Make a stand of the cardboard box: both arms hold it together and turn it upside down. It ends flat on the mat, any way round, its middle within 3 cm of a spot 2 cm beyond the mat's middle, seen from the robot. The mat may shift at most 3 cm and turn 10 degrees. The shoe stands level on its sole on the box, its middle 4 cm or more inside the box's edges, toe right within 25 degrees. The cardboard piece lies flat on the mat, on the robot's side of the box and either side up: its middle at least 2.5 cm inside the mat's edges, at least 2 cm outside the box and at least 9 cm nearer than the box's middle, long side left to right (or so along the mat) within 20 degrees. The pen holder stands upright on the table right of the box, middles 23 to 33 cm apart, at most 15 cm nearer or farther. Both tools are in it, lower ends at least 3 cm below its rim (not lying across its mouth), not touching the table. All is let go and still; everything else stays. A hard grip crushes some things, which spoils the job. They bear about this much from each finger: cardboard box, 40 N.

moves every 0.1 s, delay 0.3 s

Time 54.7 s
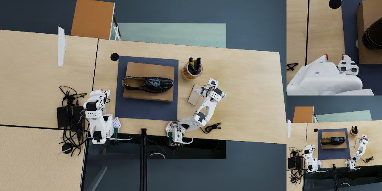C583 R588663273512599502587490451065 L454641276494586551401489507029

hold
R500504500
R500508500
R500514499
R500516499
R499512499
R498511498
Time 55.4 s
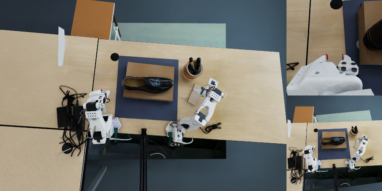C583 R588665274514599503587490451065 L454641276494585552401489506029

R498511499
R498511499
R498510499498499501500
R497507499
R494505501499498501500
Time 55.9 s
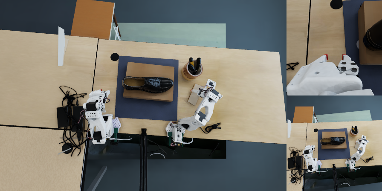C583 R589669274514599504587490451065 L454641276494585552401489506029

R492504503499497501500
R493503502499497501500
R494503501499497501487
R495504500498498501487
R495504500498499501491
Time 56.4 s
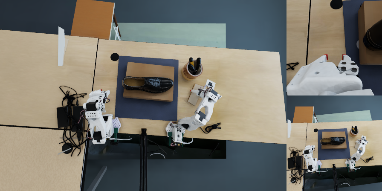C583 R589671274514599504587490452065 L454641276494585552401489506029

R497504498
R497504499
R497503499
R498503499
R498503499499499501486
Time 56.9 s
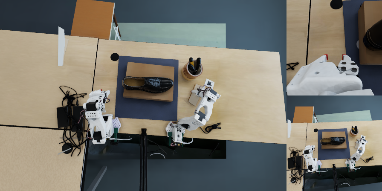C583 R588671275514599505588490453054 L454641276494585552401489506029

R498502499499499501486
R499502499499500501488
R499503498499500501488
R499503498499500501488
R499502498
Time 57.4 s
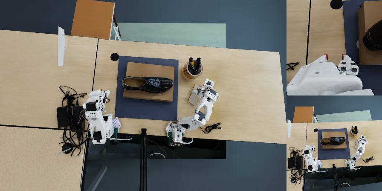C583 R588671275514599505588490454053 L454641276494585552401489506029

R499503498
R499503498
R499502499
R499502499
R499502498
R499502498
R499503498
R499503498
R499502498
R496494494
R493486490499501501490
R485468492500497500490
R480452496501493499490
R472446510504483497490
R466446520506475496490
R464453518513474493490
R466460515520475491490
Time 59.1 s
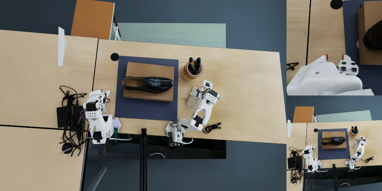C583 R579660270510599499592490462052 L454641276494585552401489506029

R461470508517473494490
R456478505513471496490
R454485500508469498490
R454491495504468499490
R456493489503469499490
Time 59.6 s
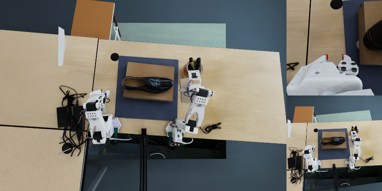C583 R559642278513596525598485508052 L454641276494585552401489506029

R457493485503469500490
R459494481503469500490
R461494477503469501490
R464493474503469501490
R466494472503468502490
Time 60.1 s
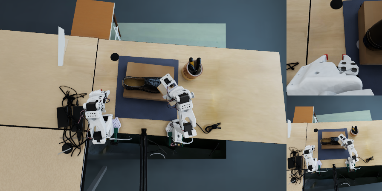C583 R534640273497595531577482561052 L454641276494585552401489506029

R473504471497471498490
R478513471492474493490
R484527477491480492490
R490538482492485491490
R494538489496491496490
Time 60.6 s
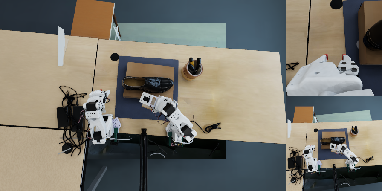C583 R516642259484596522531484594052 L454641276494585552401489506029

R496535494500494500490
R498529497501497502490
R499524499
R498513501
R499506501
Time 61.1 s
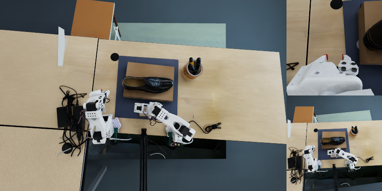C583 R512662251493599509509492599052 L454641276494585552401489506029

R497500502
R497498501
R497496501501500502514
R497496502502500502512
R497496502502500502509
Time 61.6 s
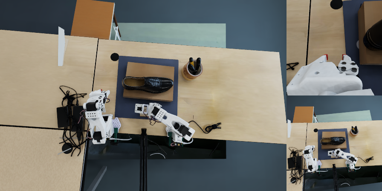C583 R513669251493599509508492599052 L454641276494585552401489506029

R497496502
R497497502
R499498501
R499498501
hold
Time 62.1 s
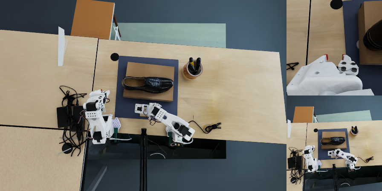C583 R513669251492599509508492599063 L454641276494585552401489506029

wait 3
R500490502
R500481503500502500500
R501465504501503501500
R503452503502504502500
R517451511507518509500
R532457518511532513500
R540469515513537514500
R543478511515539514500
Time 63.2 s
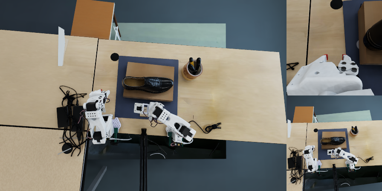C583 R514653252490599512514490598063 L454641276494585552401489506029

R535490505512531511500
R525497501509522507500
R513500500504512503500
R503500501501504501500
hold
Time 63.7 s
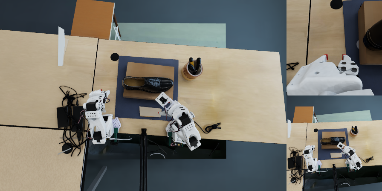C583 R532639259483589543570480569063 L454641276494585552401489506029

hold
hold
hold
hold
hold
hold
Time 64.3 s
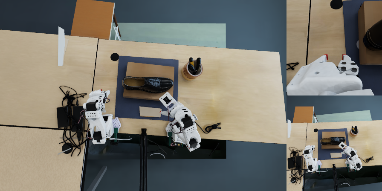C583 R533639259484587546574480564063 L454641276494585552401489506029

hold
hold
hold
hold
hold
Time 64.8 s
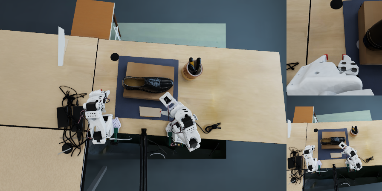C583 R534639259484587546575480563063 L454641276494585552401489506029

hold
hold
hold
hold
hold
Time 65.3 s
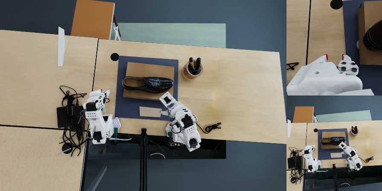C583 R534639259484587546575480563063 L454641276494585552401489506029

hold
hold
hold
hold
hold
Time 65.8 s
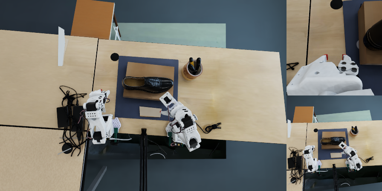C583 R534639259484587546575480563063 L454641276494585552401489506029

done
